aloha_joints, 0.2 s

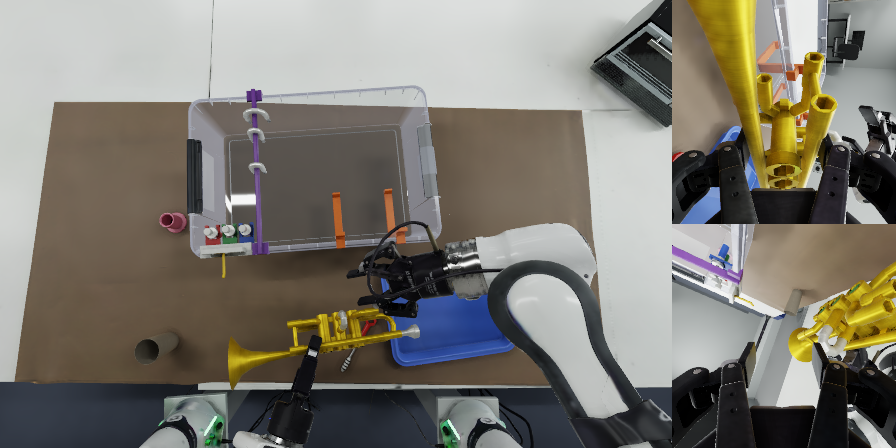R joints -5 -10 21 -126 69 104 45, 420 -42 301, -19 86 -48, -87 -38 -33, 54. L joints 2 -50 -84 -146 -125 197 -34, 306 37 235, 89 -27 -37, 36 -11 93, 57. Camera 460 4 891, 13 -1 -99, 1 -100 1
[0.029, -0.875, -1.471, -2.554, -2.182, 3.443, -0.590, 0.64, -0.093, -0.173, 0.369, -2.202, 1.197, 1.821, 0.787, 0.60]

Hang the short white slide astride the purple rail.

[0.027, -0.874, -1.471, -2.555, -2.183, 3.444, -0.590, 0.18, -0.098, -0.233, 0.360, -2.246, 1.169, 1.767, 1.024, 0.59]
